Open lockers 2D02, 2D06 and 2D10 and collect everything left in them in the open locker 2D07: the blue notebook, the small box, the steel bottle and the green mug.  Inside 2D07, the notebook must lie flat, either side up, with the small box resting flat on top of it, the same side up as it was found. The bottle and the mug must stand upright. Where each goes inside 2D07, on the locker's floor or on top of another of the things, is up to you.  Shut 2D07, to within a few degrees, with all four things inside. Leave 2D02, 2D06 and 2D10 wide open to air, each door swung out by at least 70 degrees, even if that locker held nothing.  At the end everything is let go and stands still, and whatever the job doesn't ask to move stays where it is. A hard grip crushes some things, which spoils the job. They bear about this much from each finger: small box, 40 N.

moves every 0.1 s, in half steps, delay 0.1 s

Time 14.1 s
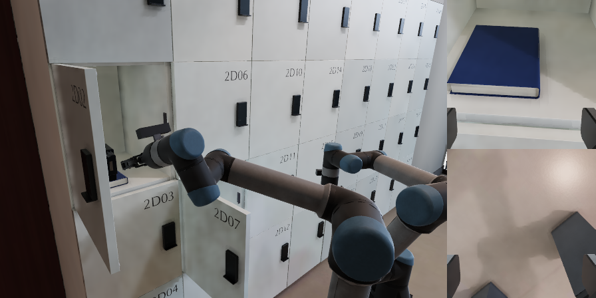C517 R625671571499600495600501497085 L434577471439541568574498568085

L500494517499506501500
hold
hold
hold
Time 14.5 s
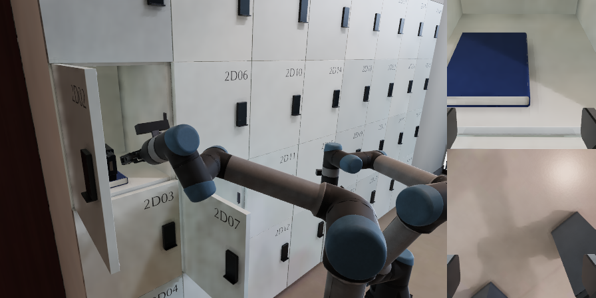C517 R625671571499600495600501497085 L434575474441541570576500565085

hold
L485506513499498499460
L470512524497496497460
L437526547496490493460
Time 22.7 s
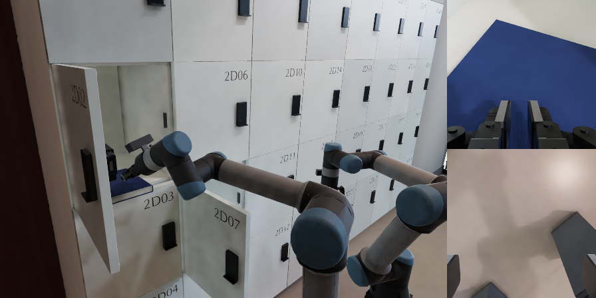C517 R625671571499600495600501497085 L418597488430554546547487587020

L548486440546474464540
L545494449546474462532
L535508462548476463520
L528514469548474463508
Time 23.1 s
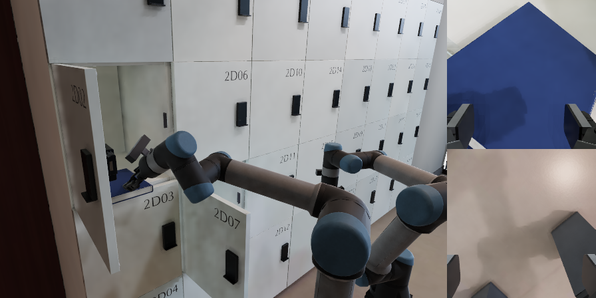C517 R625671571499600495600501497085 L426595478435556551526453585066

L517522480548476463500
L511524486549476464500
L503526491549478464500
L497530494551476466500
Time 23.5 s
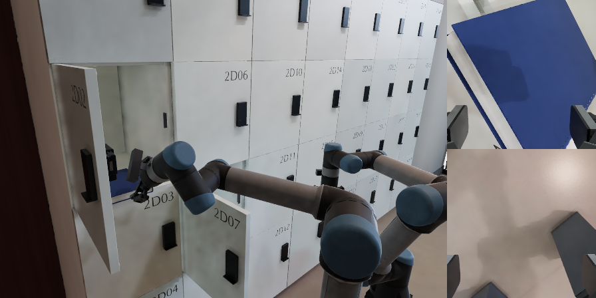C517 R625671571499600495600501497085 L429600475440555558500427568070

L490528499548478466500
L489530500545480469500
L487522501534486477500
L489518500524488484500
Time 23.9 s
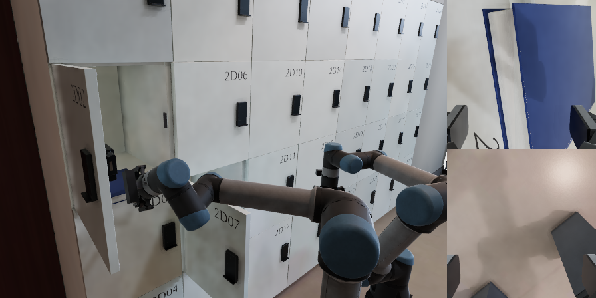C517 R625671571499600495600501497085 L427606475442549565475413543070

L493506499511494494500
L497502497
hold
hold
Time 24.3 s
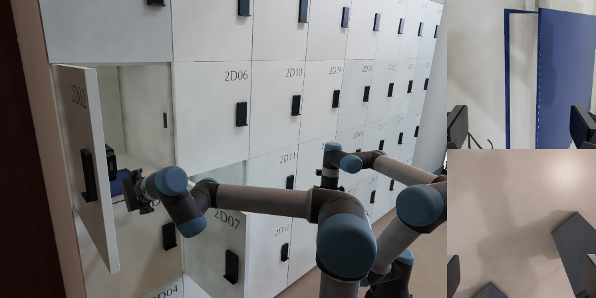C517 R625671571499600495600501497085 L427607475442547567469412535070

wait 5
L489502511
L479504524
L466504537
L463502543500502500500
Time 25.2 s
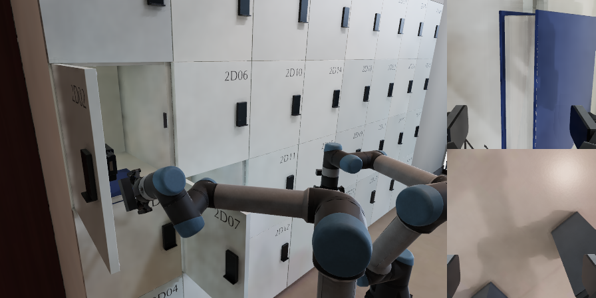C517 R625671571499600495600501497085 L424608477442547567469412535070

L463496543
L469492540
L482476524504500504480
L492464514507500507480
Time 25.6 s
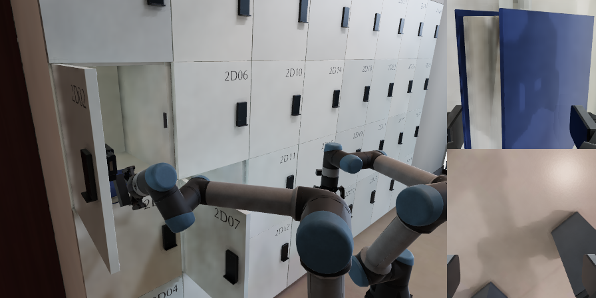C517 R625671571499600495600501497085 L418608484443546568470411535070

L499452504510500510480
L500448503511500508495
L500446500511500508500
L501446499511500508500
